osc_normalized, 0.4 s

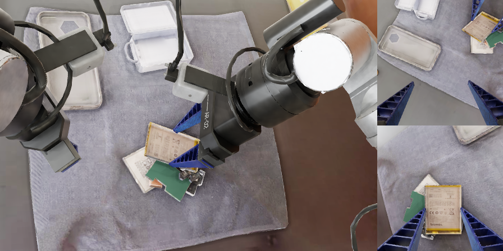R 360 -62 29, -6 49 -87, 91 -33 -25, 63. L 397 123 82, 23 -45 -86, -89 -45 0, 103. Camera 141 201 711, 32 -37 -87, -17 -93 33

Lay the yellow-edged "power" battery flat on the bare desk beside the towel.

[0.005, -0.006, 0.010, 0.001, -0.005, -0.001, 0.59, 0.000, 0.000, 0.000, 0.000, 0.000, 0.000, -1.00]
